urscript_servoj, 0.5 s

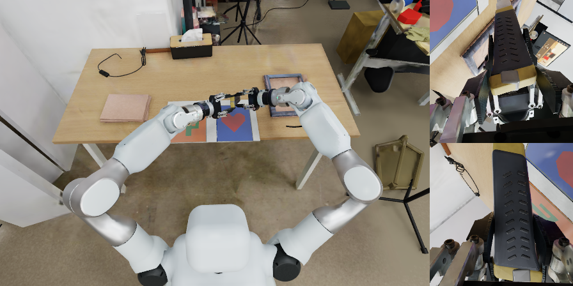R joints -98 -49 76 74 -108 -15 53, 615 -98 121, 41 79 -46, -70 -6 -71, 37. L joints 85 69 -65 -92 87 13 -19, 583 -92 147, 53 -79 -32, 63 10 77, 45. Camera -101 4 886, 55 -1 -84, -4 -100 -2
servoj([-1.7161, -0.8493, 1.3281, 1.2872, -1.8807, -0.2592, 0.9204]) # right
rq_move(159) # right
servoj([1.4843, 1.2085, -1.1355, -1.5992, 1.5127, 0.2275, -0.3316]) # left
rq_move(139) # left

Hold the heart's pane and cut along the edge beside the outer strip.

servoj([-1.7139, -0.8473, 1.3275, 1.2912, -1.8813, -0.2584, 0.9194]) # right
rq_move(255) # right
servoj([1.4856, 1.2085, -1.1346, -1.5966, 1.5135, 0.2290, -0.3341]) # left
rq_move(89) # left
